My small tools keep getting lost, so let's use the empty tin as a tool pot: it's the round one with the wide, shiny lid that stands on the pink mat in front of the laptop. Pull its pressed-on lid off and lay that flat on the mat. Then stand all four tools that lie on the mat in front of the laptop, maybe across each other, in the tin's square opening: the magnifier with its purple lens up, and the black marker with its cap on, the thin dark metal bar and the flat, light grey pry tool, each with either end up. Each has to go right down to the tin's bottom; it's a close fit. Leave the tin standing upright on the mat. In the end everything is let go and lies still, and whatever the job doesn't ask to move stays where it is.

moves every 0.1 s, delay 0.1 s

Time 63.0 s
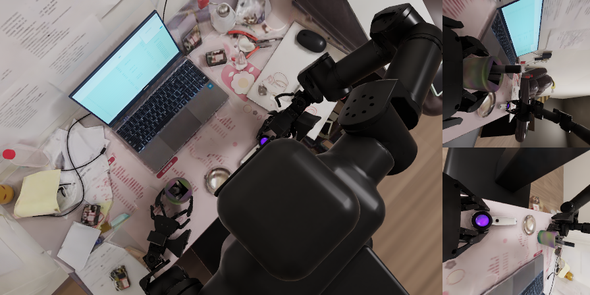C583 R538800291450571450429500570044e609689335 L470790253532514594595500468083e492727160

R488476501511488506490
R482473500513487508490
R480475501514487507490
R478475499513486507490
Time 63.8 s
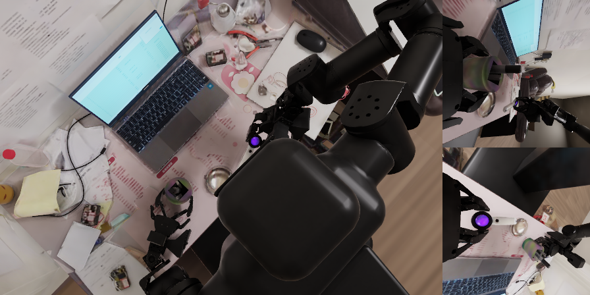C583 R528785290455580459412469536044e610682337 L470790253532514594595500468083e492727160

R476478494513486508490
R476479492513486508490
R477480491513486507490
R477481490512486507490
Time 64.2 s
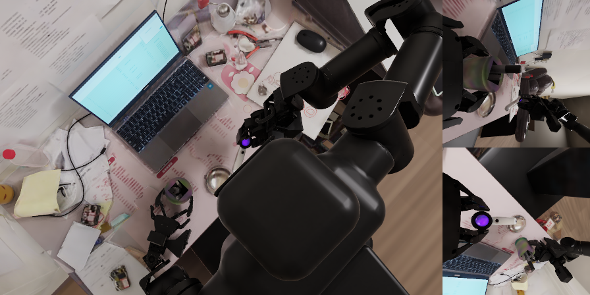C583 R520778288455583467411456510044e608683338 L470790253532514594595500468083e492727160

R477481490512486507490
R479481489513486507490e489511500
R479481488513486507490e488512500
R479482487512486507490
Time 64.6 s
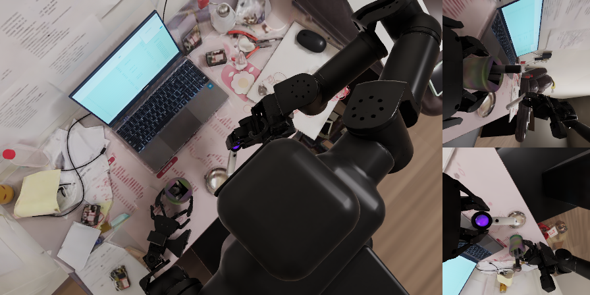C583 R512771285454585474416449483044e603686339 L470790253532514594595500468083e492727160

R479482487512486507490
R479483486513486507490
R480483485513486507490
R481483484513485507490
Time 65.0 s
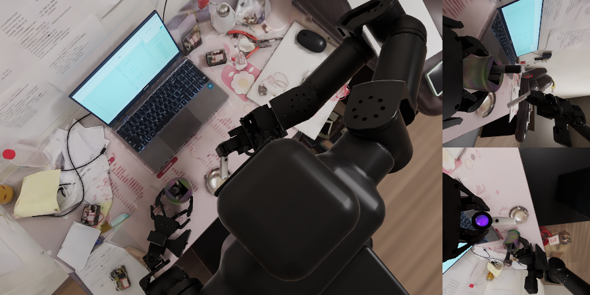C583 R504765280450585481426448457044e596690340 L470790253532514594595500468083e492727160

R481483484513486507490
R481483484513486507490
R481484483512485507490
R482484483513485507490
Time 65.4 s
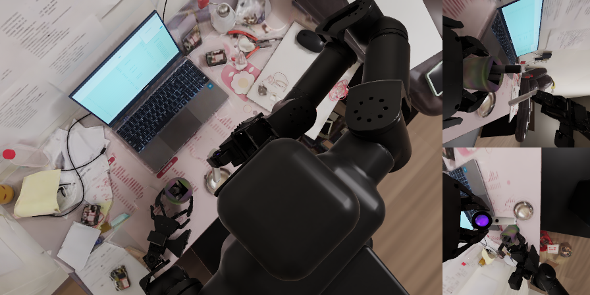C583 R498759274446583487442452434044e586694341 L470790253532514594595500468083e492727160

R482484483514486507490e473510497
R482485482513486507490e472510496
R482485482513486507490
R482486483514486507490
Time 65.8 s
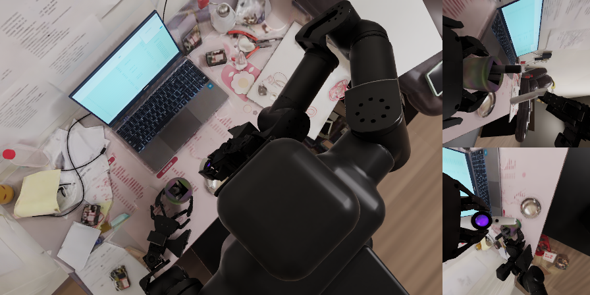C583 R491754267441580491461462416044e575698340 L470790253532514594595500468083e492727160

R483486481513486507490
R483487481513486507490
R483488481514485507490
R483490483513486506490
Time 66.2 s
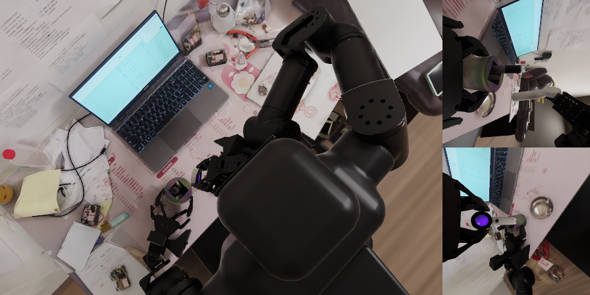C583 R485749260435576494482477404044e562699338 L470790253532514594595500468083e492727160

R484491486511489505490
R486493489509492505490
R488496492507493504490
R490498495506495503490
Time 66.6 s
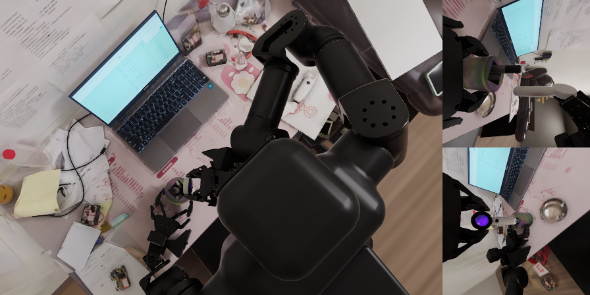C583 R480746254431572494498490401044e550698335 L470790253532514594595500468083e492727160

R490498497505496502490e491500496
R492499497504496502490
R491498498503497502490
R492498497503497502490
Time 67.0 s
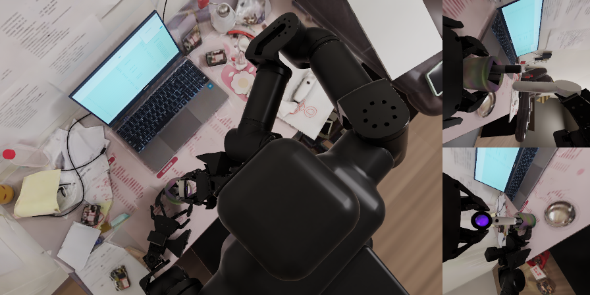C583 R477747253429571495504497400044e546697334 L470790253532514594595500468083e492727160

R492498497503497502490
R494499498502498501490
R497499500
hold
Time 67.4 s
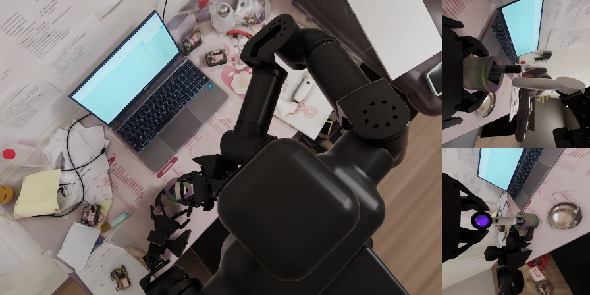C583 R475746252429570495507500400044e544697333 L470790253532514594595500468083e492727160

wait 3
R497501500
R495503500
R495513501500501499490
R496522501
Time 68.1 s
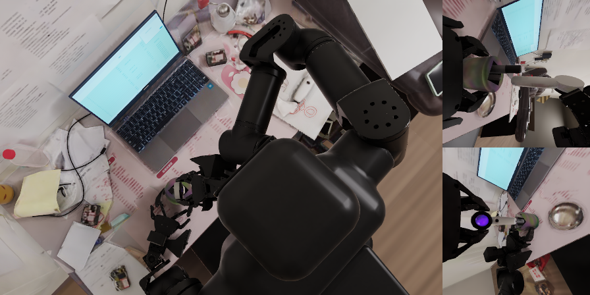C583 R474748252429570495507500400044e543697333 L470790253532514594595500468083e492727160

R499529500499501498490
R502530500
R502531500
R502531500
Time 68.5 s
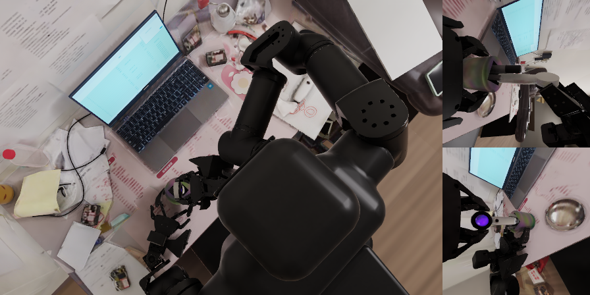C583 R473756252429570494507499400044e545700331 L470790253532514594595500468083e492727160

R502520500
R502517500
R500517499
R501519500
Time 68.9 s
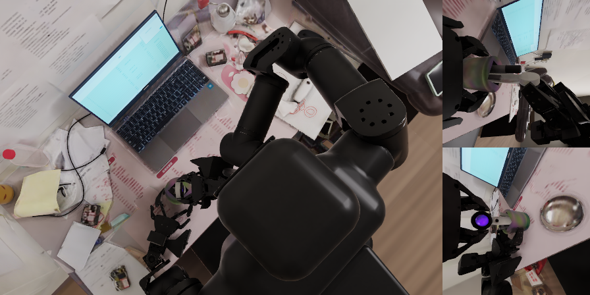C583 R473765252429571494507499400044e546703329 L470790253532514594595500468083e492727160

R501511499e506508495
R501509500e506508496
R501509500
R501510502
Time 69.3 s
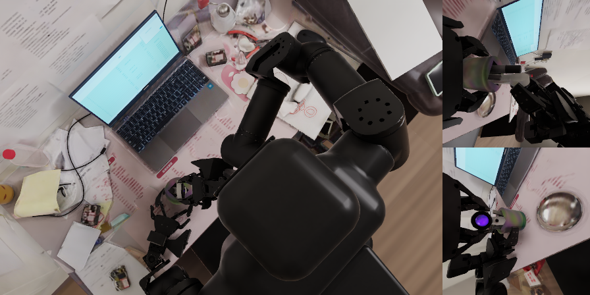C583 R473770251430571494507499400044e548706328 L470790253532514594595500468083e492727160

R501509501
R501508501
R501508500
R500508500
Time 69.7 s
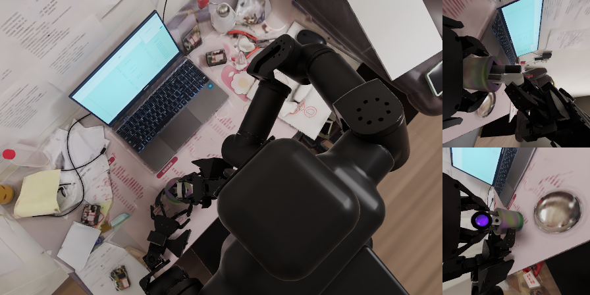C583 R473773252430571495507499400044e549707327 L470790253532514594595500468083e492727160

R500505499500500499516
R500502499500500499516
R500500499500500500512
hold
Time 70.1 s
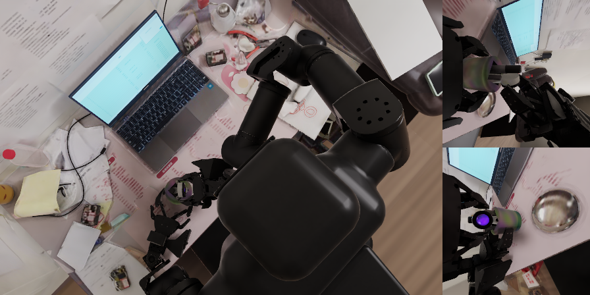C583 R473775252430572494507499400056e549708326 L470790253532514594595500468083e492727160

hold
hold
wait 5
R502498501 L500500500500500500523
R505496501 L500500500500500500523
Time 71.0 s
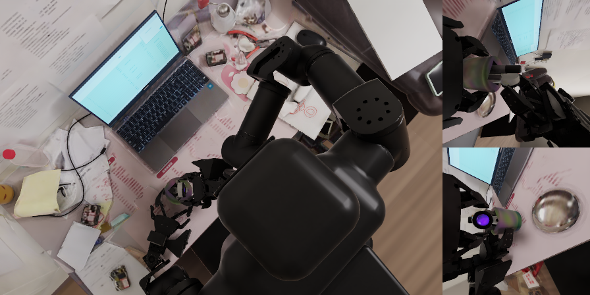C583 R473775252430571495507499400058e549708326 L470790253532514594595500468083e492727160

R512487501 L498499496500500500519
R517480502 L497498492500500500506
R517474501500499500523 L492495481
R514473501500499500523 L489493475
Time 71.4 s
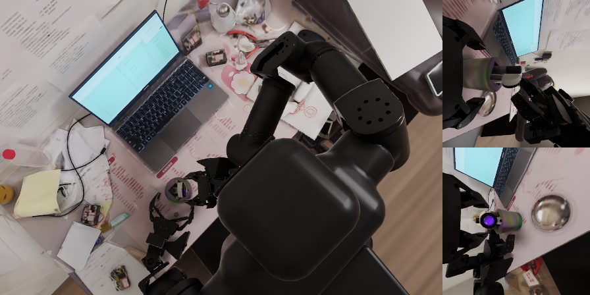C583 R478769252430571495506499400061e551706329 L468790251532514594595500468105e491726158

R509476500500500500516 L489494477
R504487501 L492493484
R501495500 L493493487
L493493489
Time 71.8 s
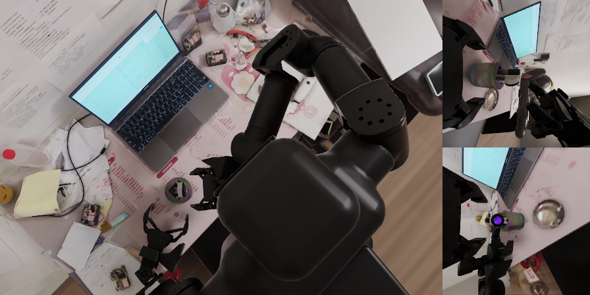C583 R481762252430571495506499400080e552704331 L464787242532514594595500468105e490724154

L494494492
L496495494
L497496494
L497497494
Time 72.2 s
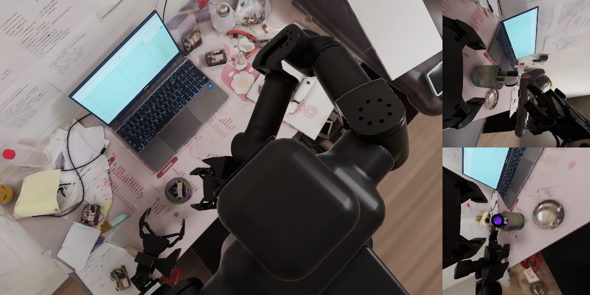C583 R481762252430571495506499400080e552704331 L462785239531514594595500468105e489722152

L497497495
L497497495
L497497496
L498498498
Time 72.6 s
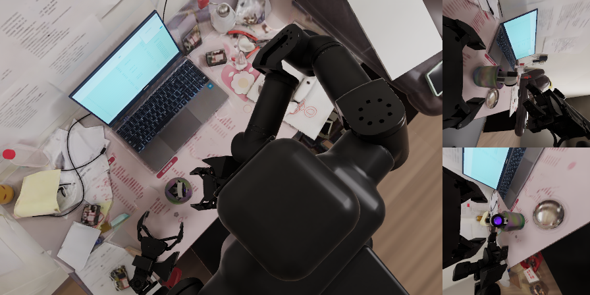C583 R481762252430571495506499400080e552704331 L461784238532514594595500468105e488721150

hold
hold
hold
hold
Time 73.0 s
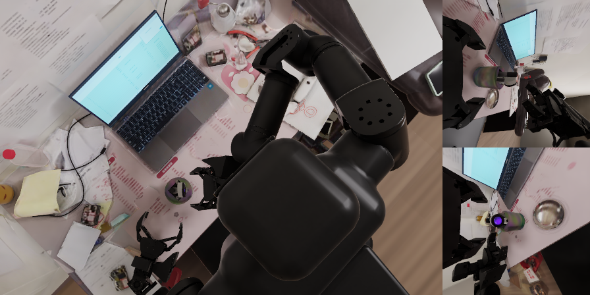C583 R481762252430571495506499400080e552704331 L461784237531514594595500468105e488721150

hold
hold
hold
hold
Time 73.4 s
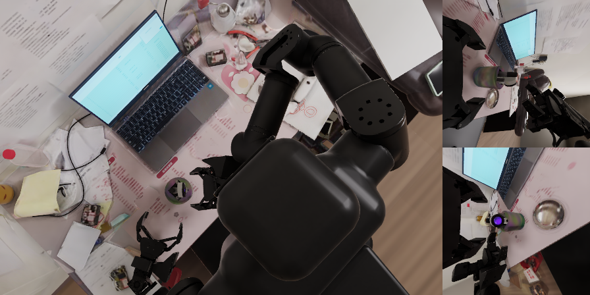C583 R481762252430571495506499400080e552704331 L461784237532514594595500468105e488721150

hold
hold
hold
hold
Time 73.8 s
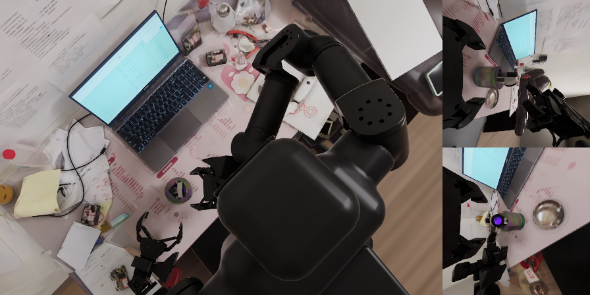C583 R481762252430571495506499400080e552704331 L461784237532514594595500468105e488721150

done
